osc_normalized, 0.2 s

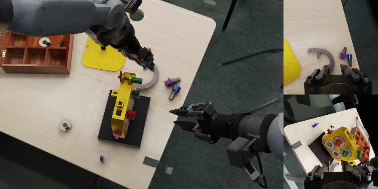R 406 76 186, 7 77 -64, 42 56 71, 31. L 548 205 87, 14 -34 -93, -22 -92 31, 29. Camera 108 33 1015, 35 15 -92, 40 -92 0

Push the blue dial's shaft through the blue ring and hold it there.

[0.003, -0.023, 0.003, -0.047, 0.051, -0.012, 0.30, -0.014, -0.063, -0.016, 0.064, 0.015, 0.017, 0.34]
